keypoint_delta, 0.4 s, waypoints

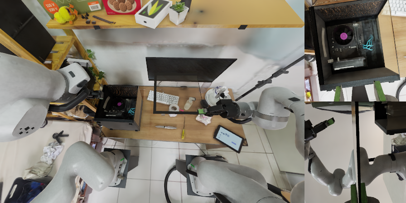R 228 546 197, -100 0 -2, -1 100 3, 5. L -278 447 244, 3 94 35, 100 -1 -7, 44. Camera 971, -3 90 43, 100 4 0

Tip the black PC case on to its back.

R454504503499504500499494500 L500500500496500500505500500
